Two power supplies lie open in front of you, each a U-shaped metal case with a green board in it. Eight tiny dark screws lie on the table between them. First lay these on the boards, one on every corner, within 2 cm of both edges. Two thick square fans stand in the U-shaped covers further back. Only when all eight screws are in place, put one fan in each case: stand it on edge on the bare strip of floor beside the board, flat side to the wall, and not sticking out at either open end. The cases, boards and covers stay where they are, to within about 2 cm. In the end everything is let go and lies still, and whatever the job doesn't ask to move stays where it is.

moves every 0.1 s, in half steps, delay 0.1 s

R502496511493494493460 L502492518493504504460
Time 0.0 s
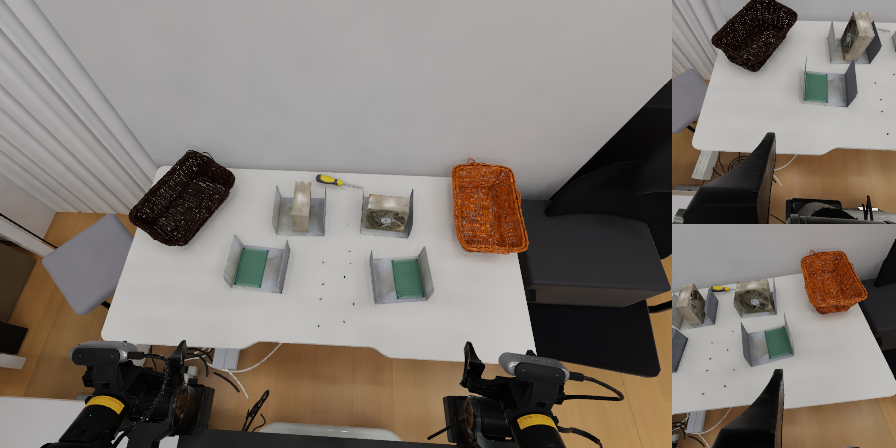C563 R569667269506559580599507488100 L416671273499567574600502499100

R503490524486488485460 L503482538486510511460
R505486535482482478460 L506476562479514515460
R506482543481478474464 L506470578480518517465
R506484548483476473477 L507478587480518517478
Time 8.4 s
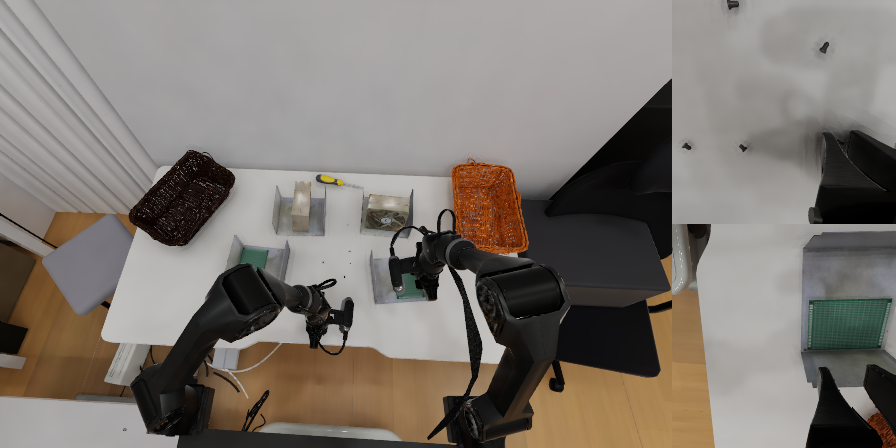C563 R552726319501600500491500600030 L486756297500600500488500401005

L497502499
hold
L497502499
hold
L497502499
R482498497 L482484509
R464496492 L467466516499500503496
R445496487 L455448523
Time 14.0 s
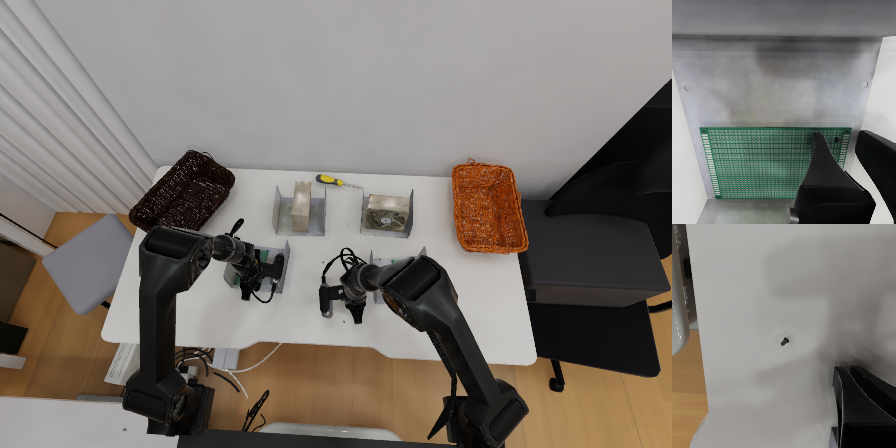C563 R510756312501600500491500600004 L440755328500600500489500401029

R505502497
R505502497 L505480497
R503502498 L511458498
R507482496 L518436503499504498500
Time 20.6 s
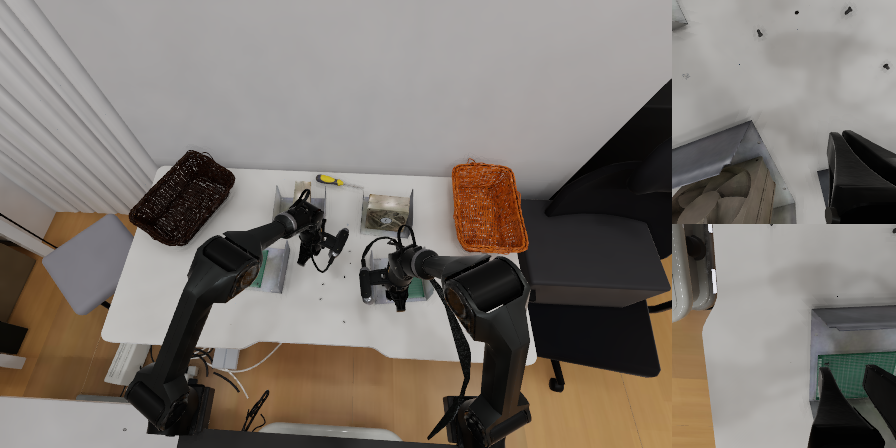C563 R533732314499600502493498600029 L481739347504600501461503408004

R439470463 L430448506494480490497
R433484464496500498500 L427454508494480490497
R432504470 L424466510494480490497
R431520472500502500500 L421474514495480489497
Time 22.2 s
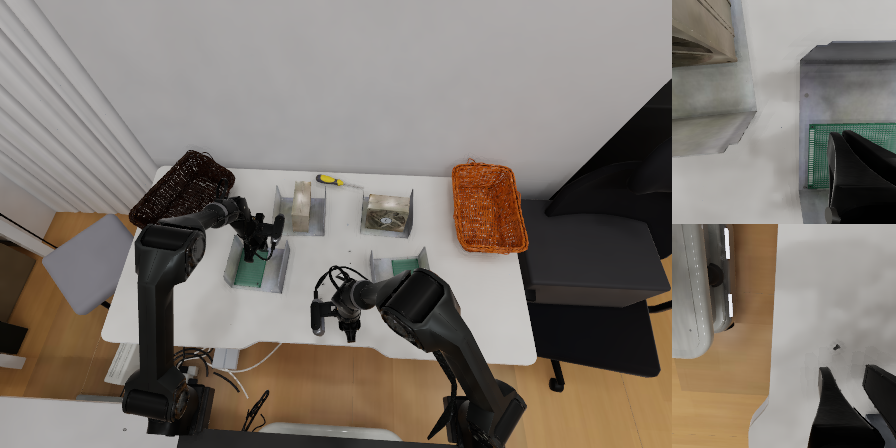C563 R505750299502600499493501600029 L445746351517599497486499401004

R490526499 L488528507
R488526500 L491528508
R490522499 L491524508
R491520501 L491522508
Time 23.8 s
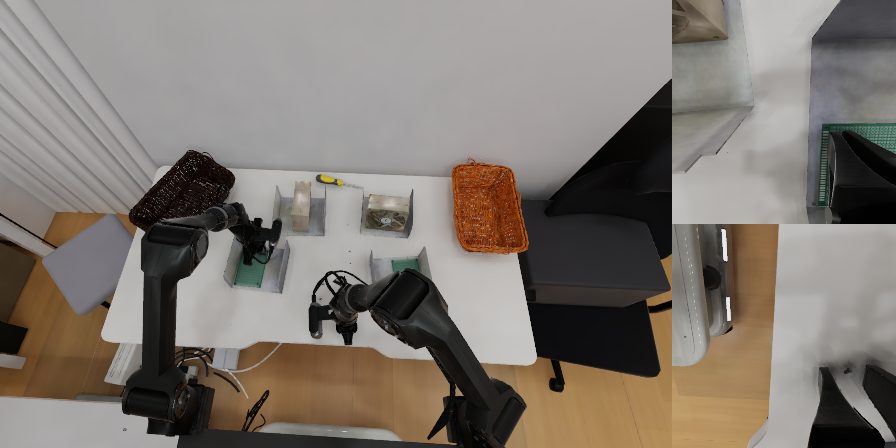C563 R504756299501600500493500600029 L443754352517598498487500401004

hold
hold
hold
R500500500498500501471 L501500497500500500527
R500500500498500501471 L501500497500500500527
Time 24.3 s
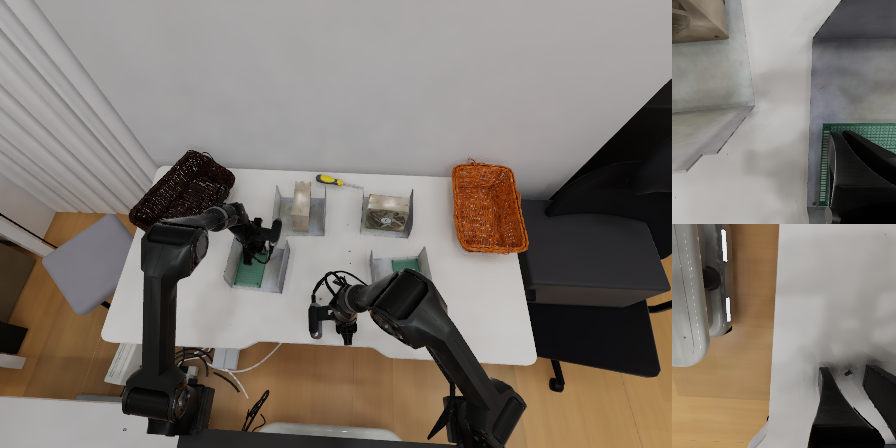C563 R504756299501600500493500600014 L443754352518598498487500401012

R500500500500500500485 L501500497500500500518
hold
hold
hold
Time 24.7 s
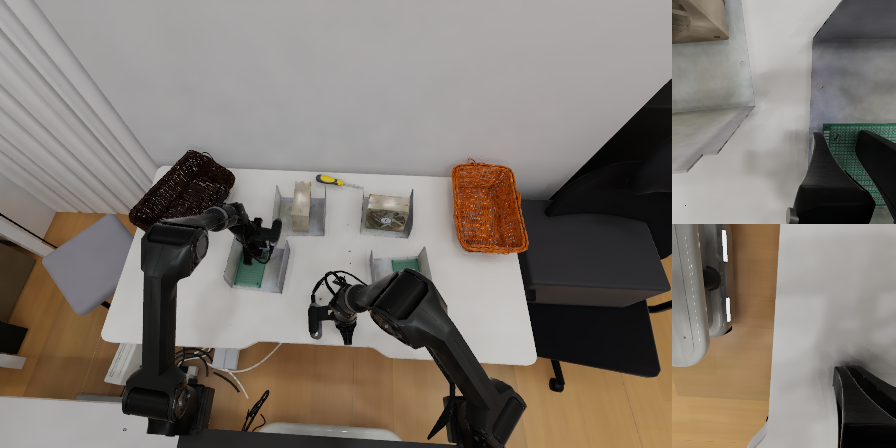C563 R504756299501600500493500600004 L443754352518598498487500401030

hold
L504480495
L510460494
R512480504 L516436492501500502500
R523460507 L522422491
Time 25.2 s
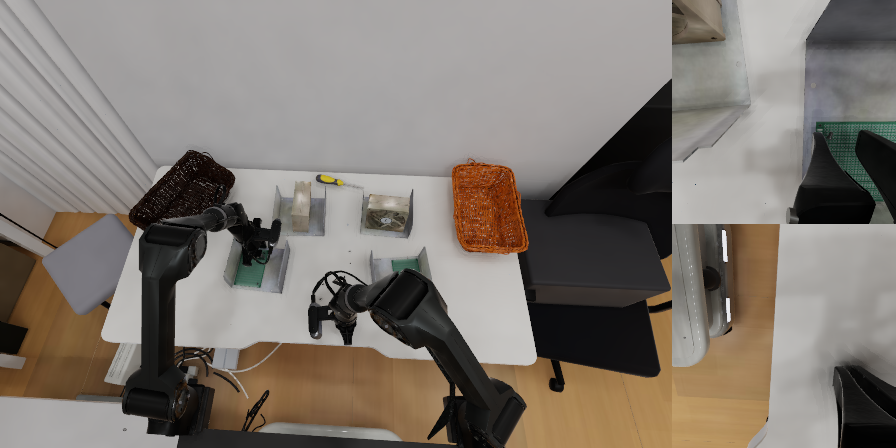C563 R504756299501600500493500600004 L443750351518598499488501401030

R534440509498500497496 L530420484499502506500
R541428512500500496496 L533424477498502508500
R548424513499500491496 L541430472498502508500
R553426509499500487496 L546436469498500508500
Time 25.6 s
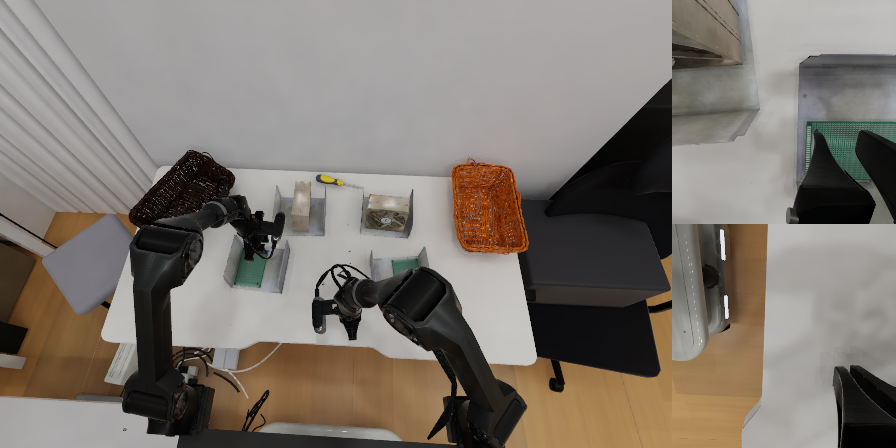C563 R508746302501600501494499600004 L448738350515599499488501401030

R558430511498498485496 L553446464499500510500
R564434512498498482496 L557454462499500510500
R571440515498498482496 L563470461499500510500
R576446516499498479496 L566480459499500510500
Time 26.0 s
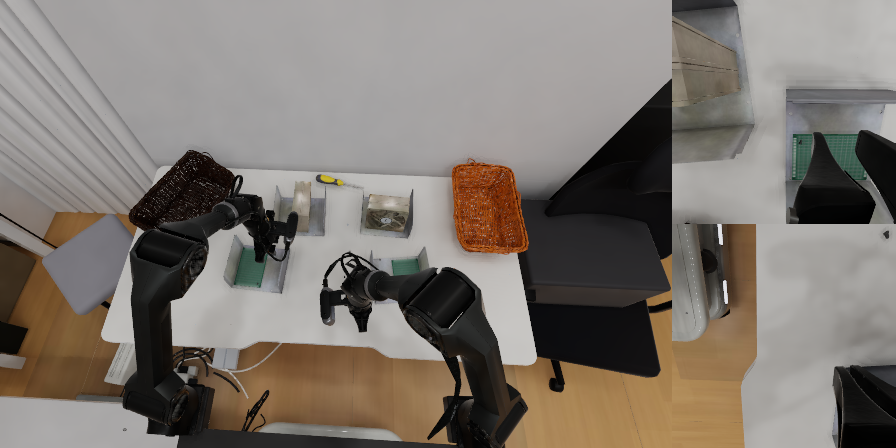C563 R516735305508600501494499600004 L457731345511599500488501401030

R583456519499498479496 L567496460500500512500
R587466519499498479496 L567506460500500512500
R590482519499498479496 L565516464502500511500
R591494521499496479496 L563528465501500509500
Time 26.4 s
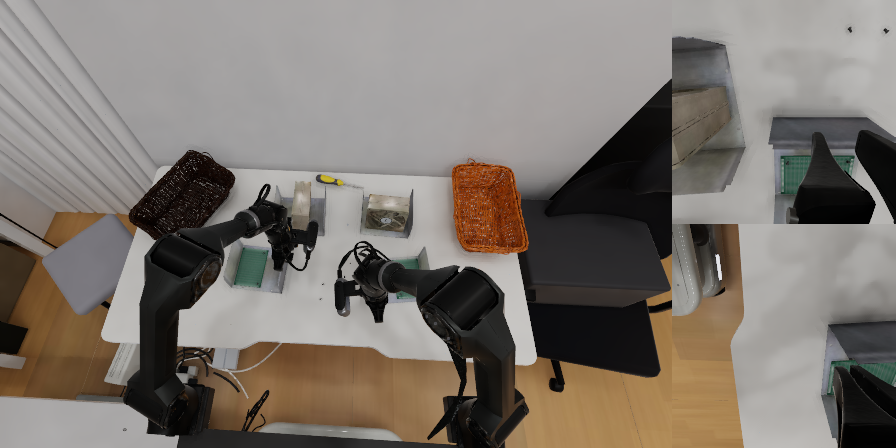C563 R528730309517598502494499600004 L469731338505600500487500401030

R586510522498496482496 L561538469501500509500
R583520524499498484496 L561542474501500506500
R578536520498498485496 L560546479
R574546517499498487496 L558548483
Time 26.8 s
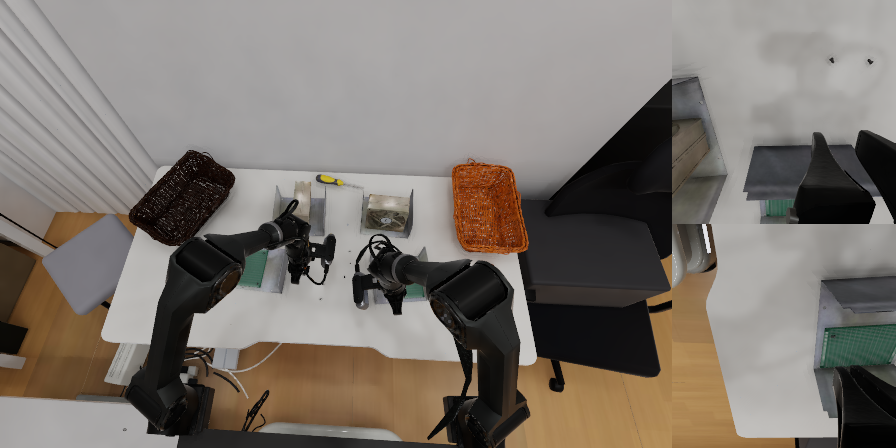C563 R541733314526596502494500600004 L477738332500600498487498401030

R567554517499498491496 L551546487
R562556516 L544542491
R550548512 L536536494
R540542508 L531534497
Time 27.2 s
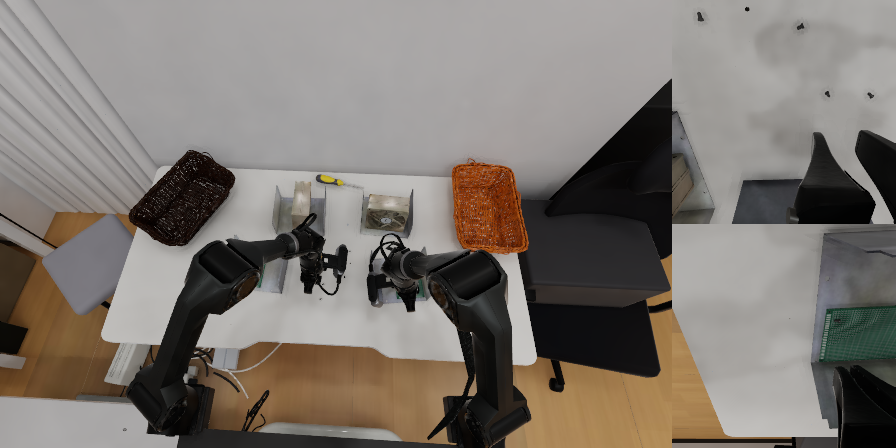C563 R550742317529596503493499600004 L483746328500600498488498401030

R534536505 L527534497
R531534504 L525534499
R523524502 L520522502
R518520503 L518518503
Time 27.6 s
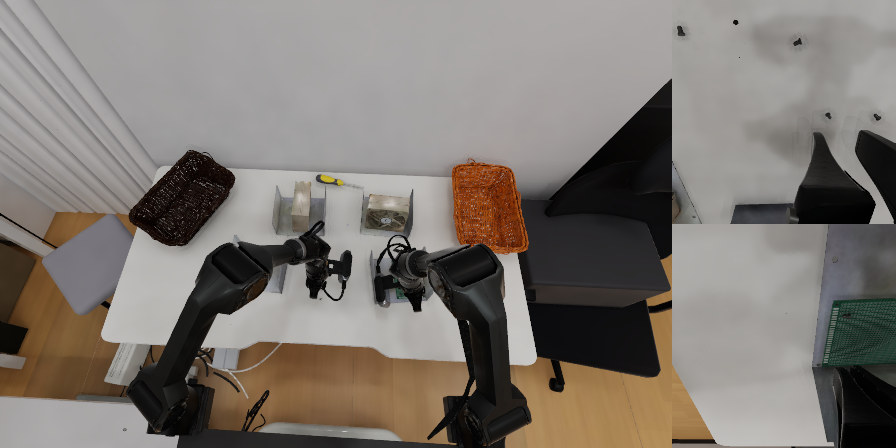C563 R554747318529596502493500600004 L486752327500600498488498401030

R517520504 L517514504
R515520505 L515514505
R513516506 L513512506
R511512507 L513510506
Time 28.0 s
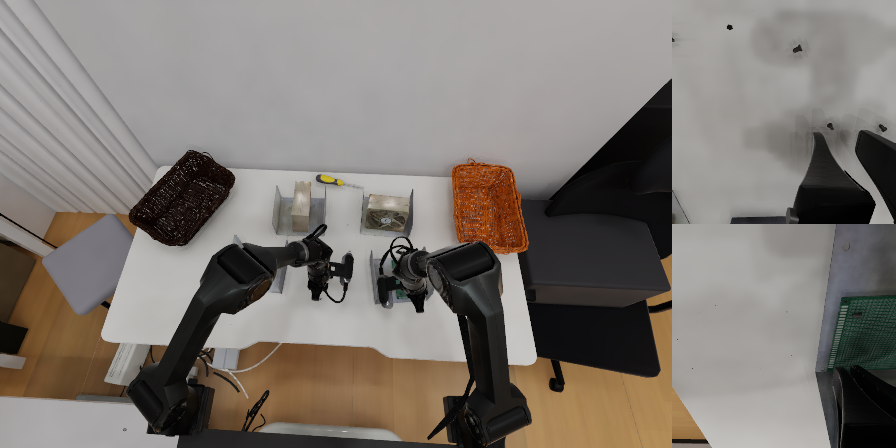C563 R556750318529596502493500600004 L487754327500600498488498401030

R511512507 L513508506
R512514504 L512508504
R512516504 L512510504
R509510504 L510506505
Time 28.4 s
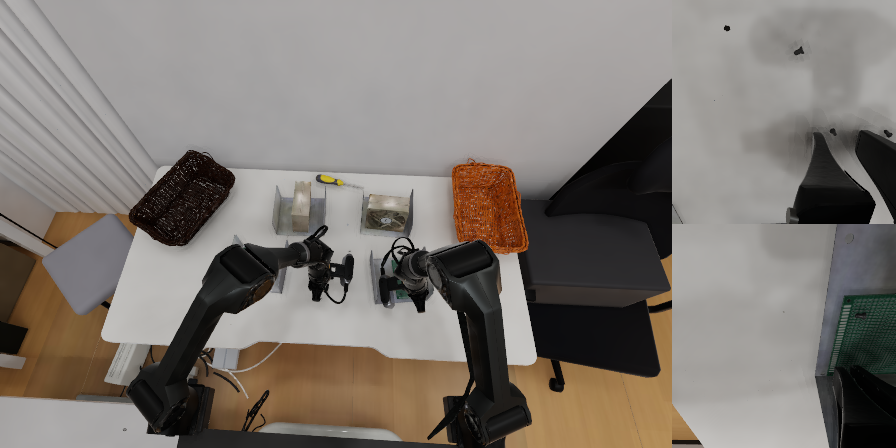C563 R558753319529596502493500600004 L487756327500600498488498401030

R507504503 L510504505
R505500504 L510500505
R504500502 L510500505
R504500502 L510498505
R504500502 L510500505
R504500502 L509500504
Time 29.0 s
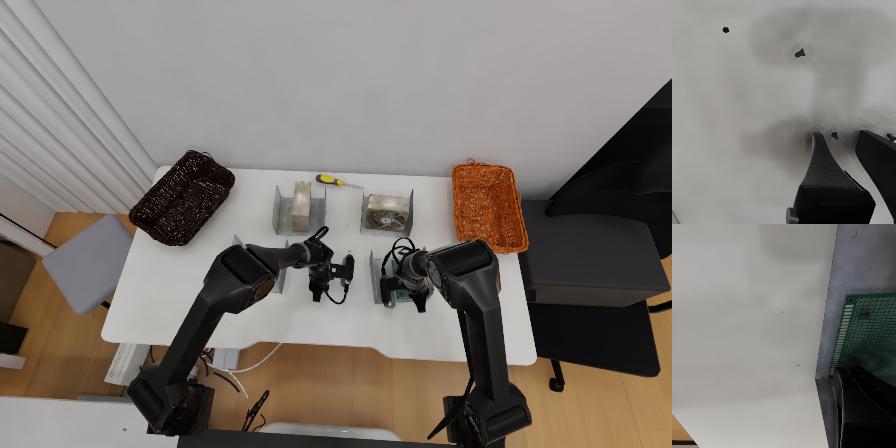C563 R558753319529596502493500600004 L487756327500600499488499401030

L507500503
hold
hold
hold
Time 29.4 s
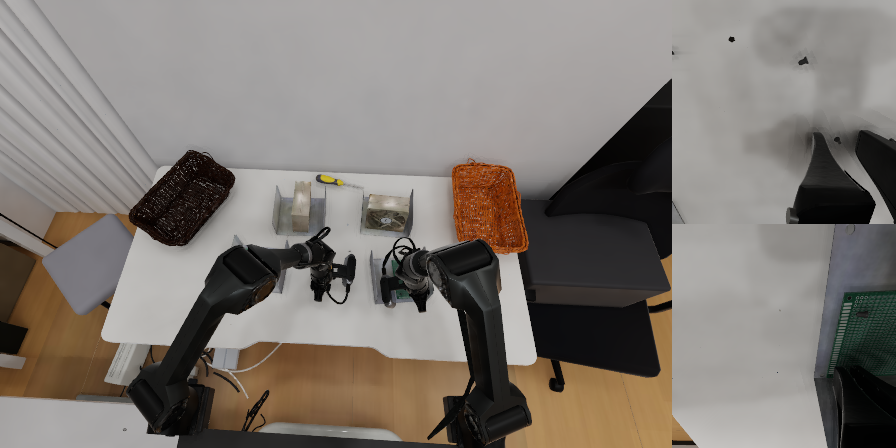C563 R558753320529596502493500600004 L488756327500600500487500401030

hold
R502500499500500500526 L498500501501500502470
R502500499500500500526 L500500500501500502470
R502500499500500500517 L499500498500500500485
hold
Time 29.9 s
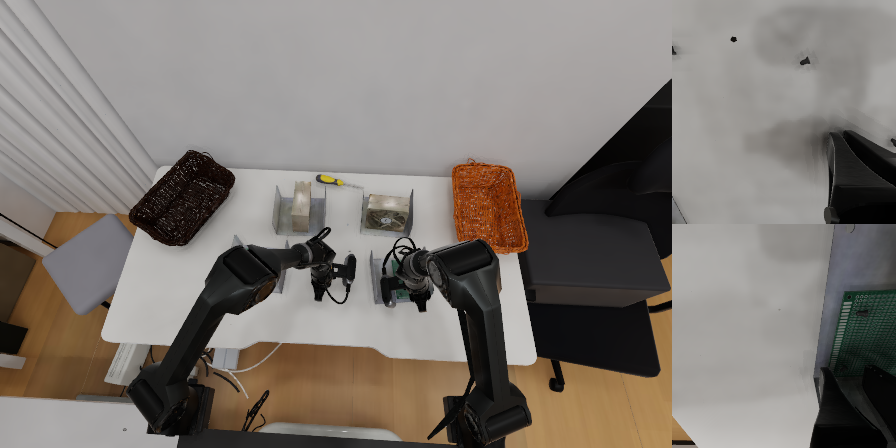C563 R558753320529596502492500600028 L488756328500600500487500401004

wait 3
R490480499
R479460501
R467440504498500501500 L486480500
R458428505499500503500 L471460499498500501496
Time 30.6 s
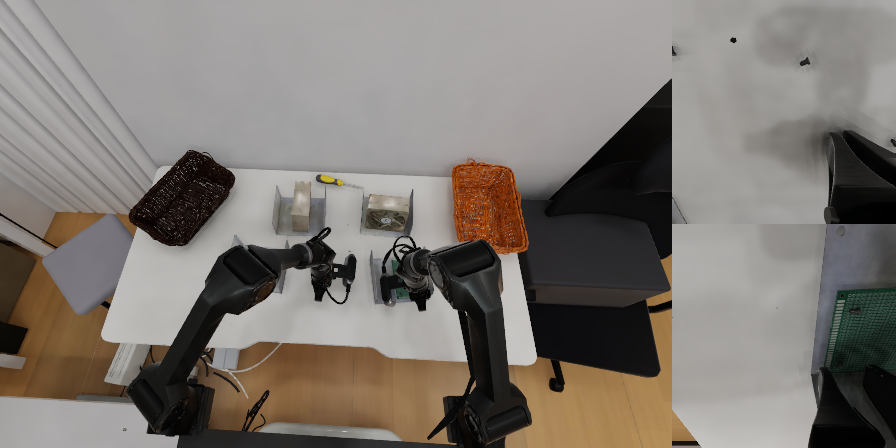C563 R557749320529596502493500600028 L488756327500600500487500401004

R450426507500498507500 L459438502499498503496
R445426511499498510500 L456424509500498504496
R441430511498498513500 L447422509501498509496
R436432511497500514500 L439426505501500513496
